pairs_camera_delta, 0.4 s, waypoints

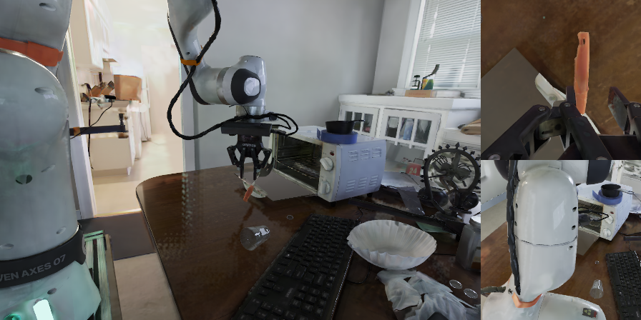R 26 49 798, -2 96 27, -96 -9 25, 39. Camera 354, 1 -96 -27

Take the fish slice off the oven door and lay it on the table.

position x=+0 y=+58 z=+15 rotation rx=-0.5 ry=-0.9 rz=-0.2 grip=-1
